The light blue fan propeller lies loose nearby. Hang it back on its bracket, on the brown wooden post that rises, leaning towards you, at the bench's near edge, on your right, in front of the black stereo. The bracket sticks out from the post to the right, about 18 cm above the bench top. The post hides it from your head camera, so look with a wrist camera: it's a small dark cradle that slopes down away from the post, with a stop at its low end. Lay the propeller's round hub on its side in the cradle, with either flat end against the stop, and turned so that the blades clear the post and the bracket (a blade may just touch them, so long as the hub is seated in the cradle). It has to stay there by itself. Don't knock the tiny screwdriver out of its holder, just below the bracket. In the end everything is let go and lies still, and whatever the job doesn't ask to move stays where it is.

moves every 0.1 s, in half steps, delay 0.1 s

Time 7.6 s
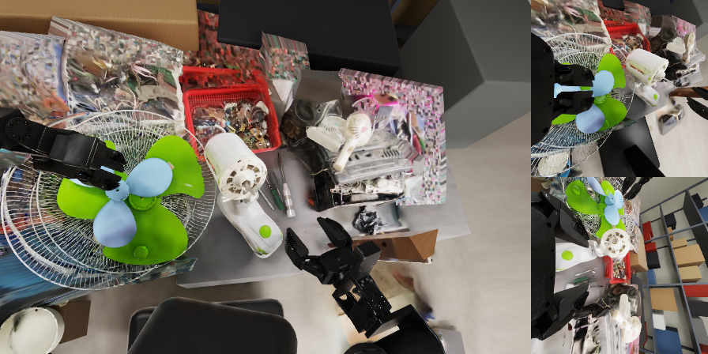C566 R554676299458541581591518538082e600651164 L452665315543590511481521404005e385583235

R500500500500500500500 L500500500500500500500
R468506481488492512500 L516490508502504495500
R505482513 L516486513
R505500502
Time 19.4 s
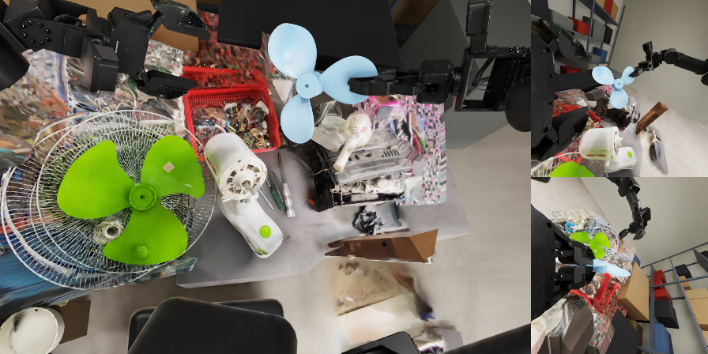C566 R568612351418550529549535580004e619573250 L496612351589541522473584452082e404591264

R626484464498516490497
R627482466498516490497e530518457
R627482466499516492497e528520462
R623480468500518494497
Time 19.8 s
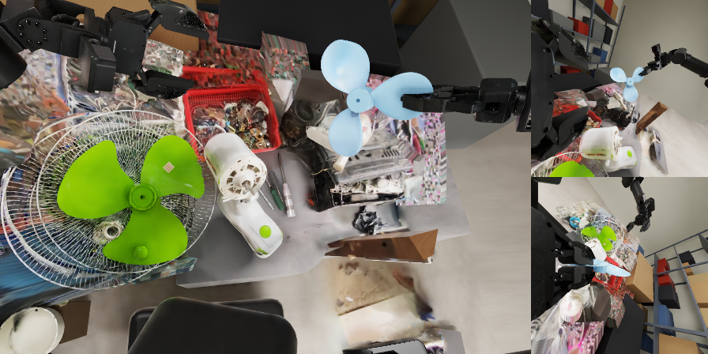C566 R594610343426557536560532573004e625575240 L496612350589541522473584452082e404591264

R625482467499518492497
R626488464498518490497
R621498458498518490497
R614504452498518490497
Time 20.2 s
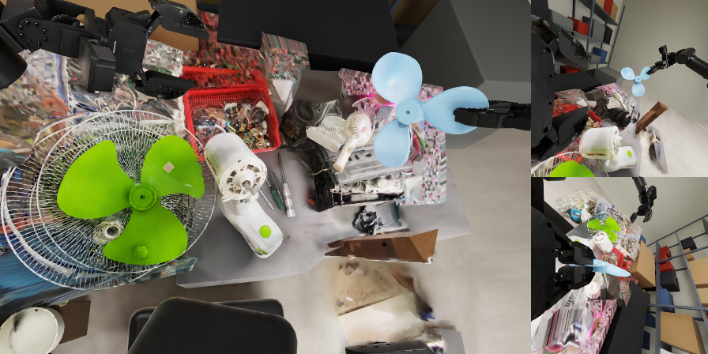C566 R620607336435562543571528565004e628577234 L496612350589541522473584452082e404591264

R608516446498518490497
R603522441498518490497
R595534432499518492497
R588542426498518490497e524542433
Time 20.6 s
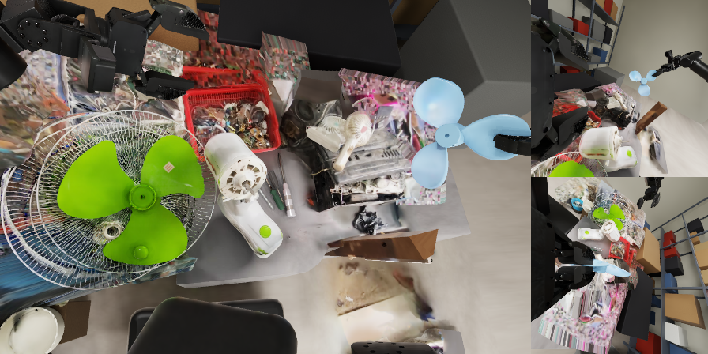C566 R642611324447568550580523555004e632581225 L496612350589541521473584452082e404591264

R580552421498518490497e516536424
R574556417498518490497
R576564412497518488497
R575570410495518489497
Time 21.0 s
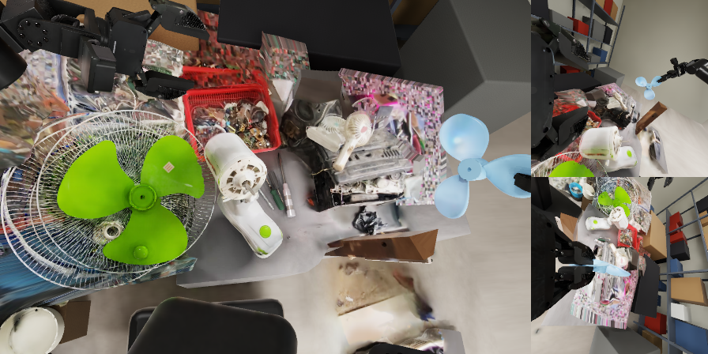C566 R659621308460573555589516543004e634586210 L496612350589541521473584452082e404591264

R563580413492512497497
R551588416488508503497
R534596421482500510497
R522600423480494515497
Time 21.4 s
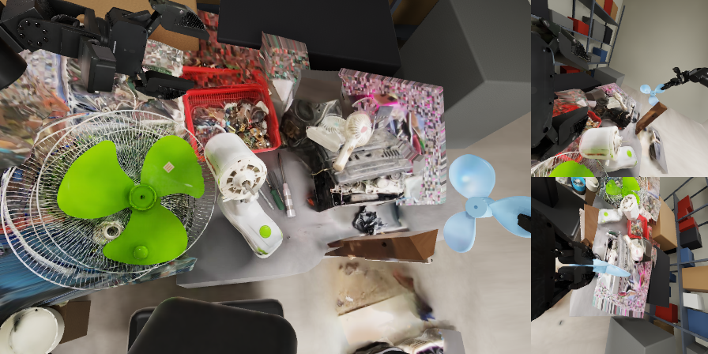C566 R671637291465577553592517537004e633588200 L496612350589541521473584452082e404591264

R515592437483494516497
R511578448485494515497
R508556462488496512497
R506542474490498508497
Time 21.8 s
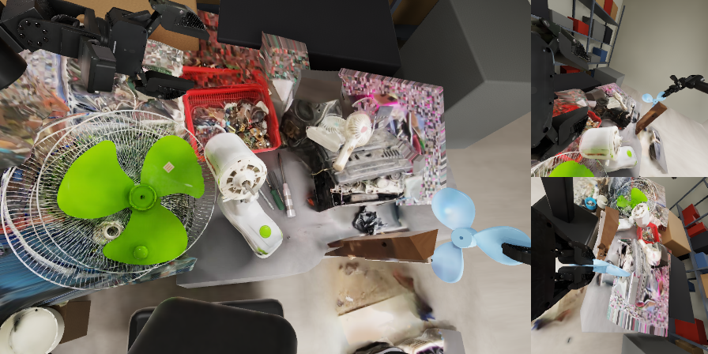C566 R674654279454578542587531539004e635592202 L496612350589541521473584452082e404591264

R505522485495498504497
R502510495
hold
hold
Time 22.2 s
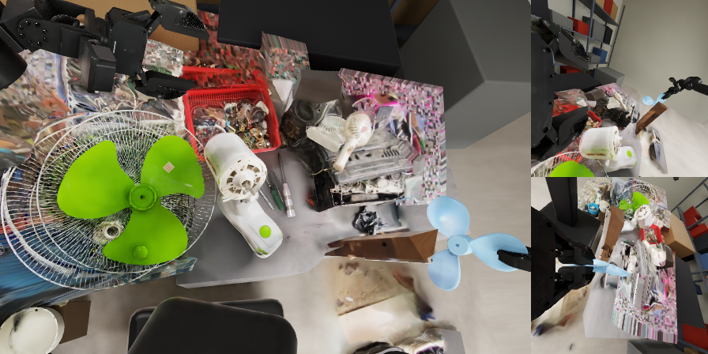C566 R674657276451578539586534539004e636594204 L496612350589541521473584452082e404591264

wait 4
R471498499499500507497
R445494499499500513497
R426496499499500518497
R419502497499500518497
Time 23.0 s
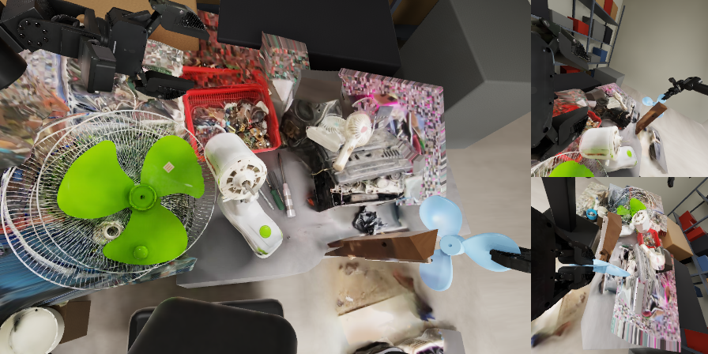C566 R667657276446575539583540538004e635593202 L496612350589541521473584452082e404591264

R435522499498498512497
R452538500
R466540501
R477532501
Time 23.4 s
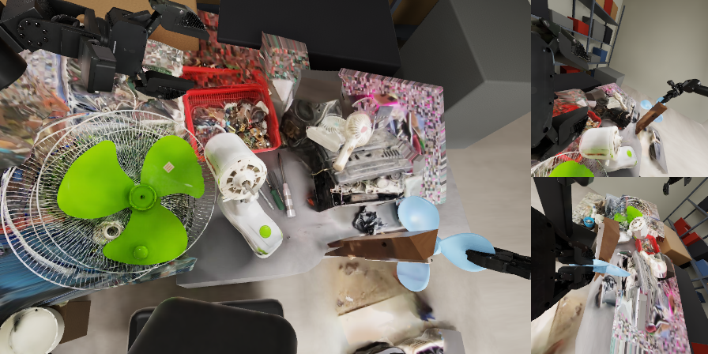C566 R655662276441572538580546538004e634592197 L496612350589541521473584452082e404591264

R484526503
R484522504e498496501
R490512502e499492503
R497504497
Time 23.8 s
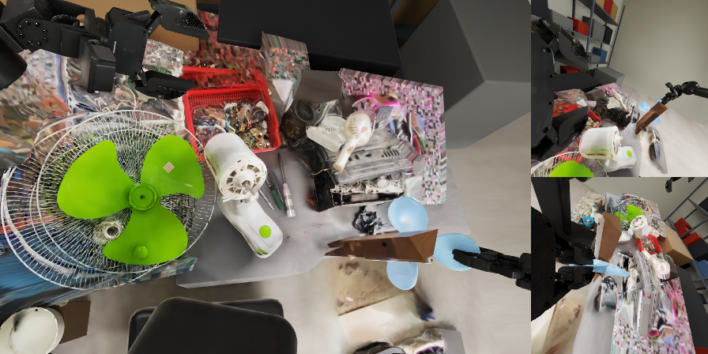C566 R652668277441571538580546539004e634593197 L496612350589541521473584452082e404591264

hold
hold
hold
R500504504
R497508508
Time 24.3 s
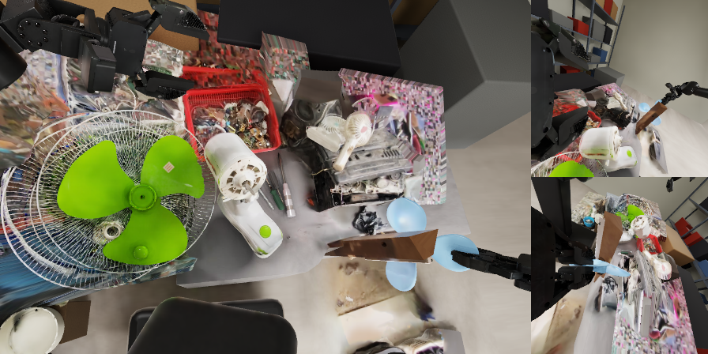C566 R651668277441571538580546538004e634592197 L496612350589541521473584452082e404591264

R494508507
R493508505
R493512505
R493510505
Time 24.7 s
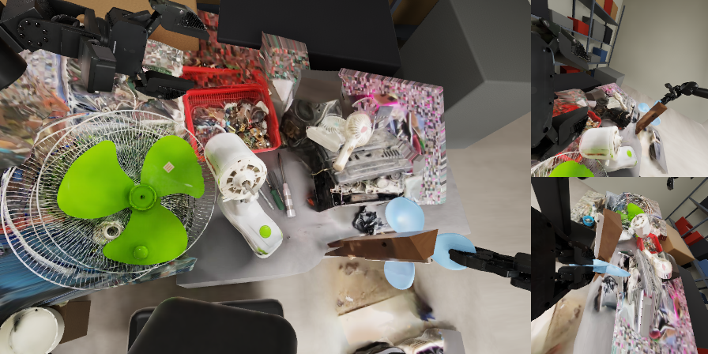C566 R651670278441572538580546538004e634592197 L496612350589541521473584452082e404591264

R500500500
hold
hold
hold
R498502501
R498504501
R496506502
R500500500
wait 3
R500500500500500500517
R500500500500500500517
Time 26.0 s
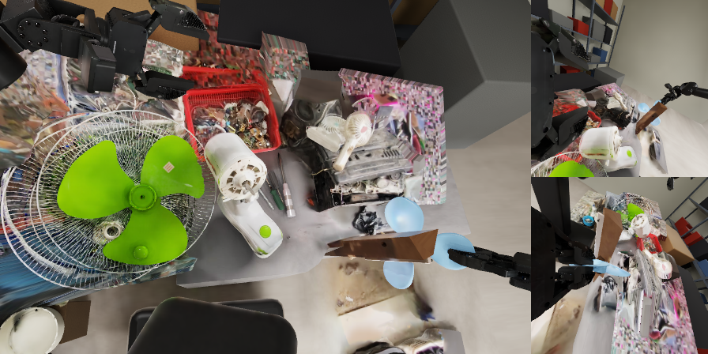C566 R651670278441571538580546538004e634593197 L496612350589541521473584452082e404591264

R500500500500500500514
R500500500500500500506
hold
hold
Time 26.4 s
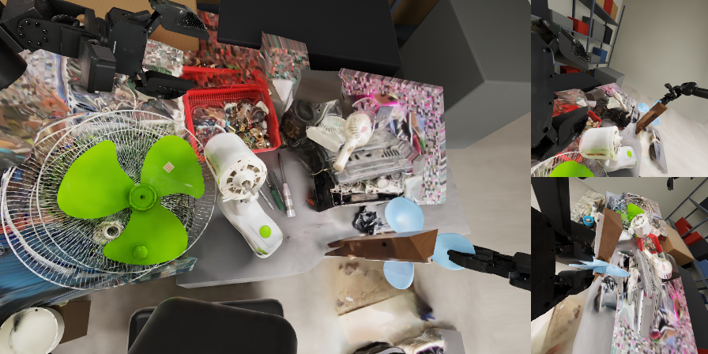C566 R651670278441571538580546538018e634593197 L496612350589541521473584452082e404591264

hold
hold
R512486493499500498511
R525470483500500496511
R542452476502502495524
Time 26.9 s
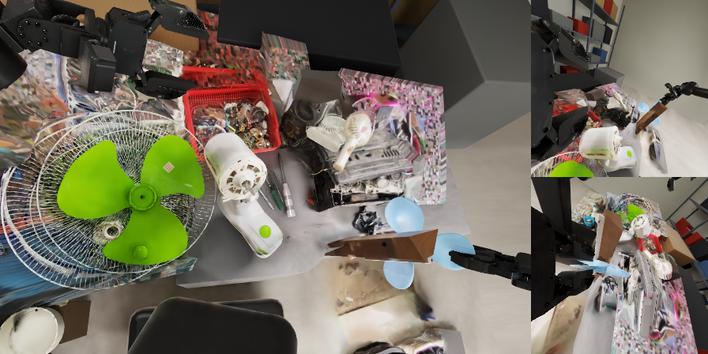C566 R652668277441572537580546539023e634592197 L496612350589541521473584452082e404591264

R550444470501502493519
R547448474501502493524
R541454479502500495516
R529468486500500496515
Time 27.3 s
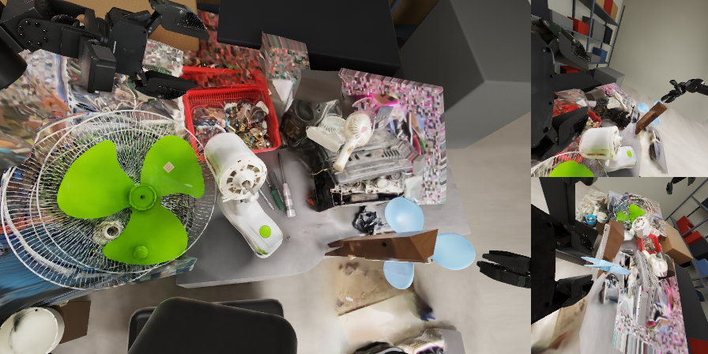C566 R661658271444573538582542539047e633589196 L496612350589541521473584452082e404591264

R523476488500502496509
R512488493499500498505
R506496498
R500500500
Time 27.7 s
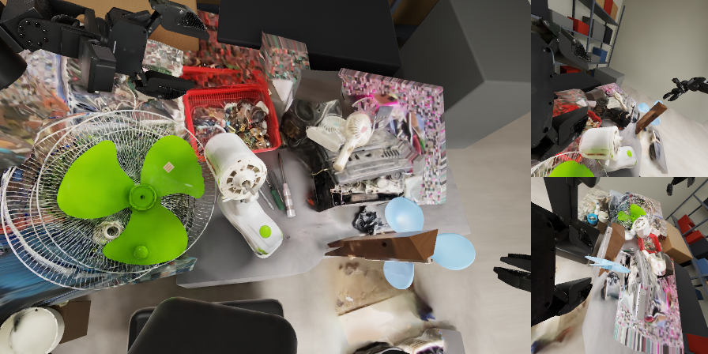C566 R664654269445575538583541539058e632588196 L496612350589541521473584452082e404591264

hold
hold
hold
hold
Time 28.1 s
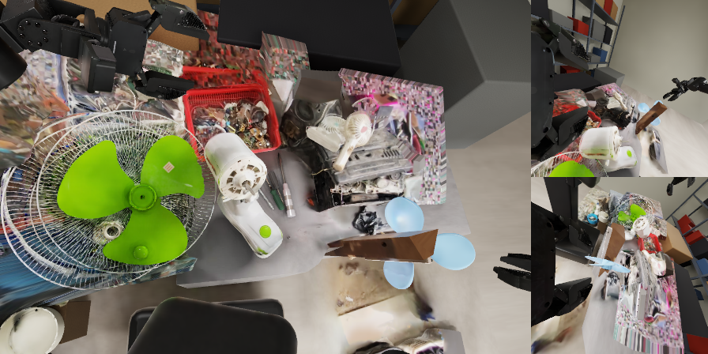C566 R664654270445575538583541539058e632588196 L496612350589541521473584452082e404591264

hold
hold
hold
hold
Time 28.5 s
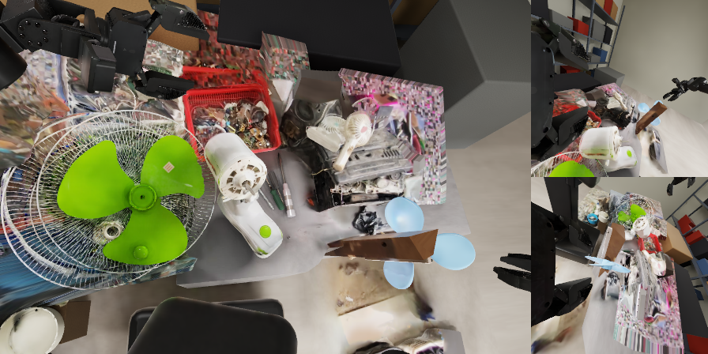C566 R664654270445575538583541539058e632588196 L496612350589541521473584452082e404591264

hold
hold
hold
hold
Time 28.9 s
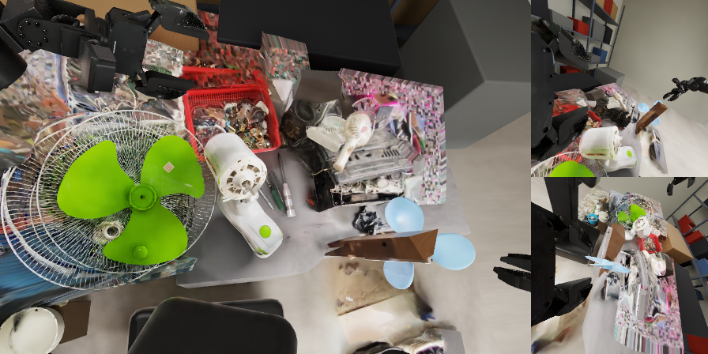C566 R664654269445575538583541539058e632588196 L496612350589541521473584452082e404591264

done
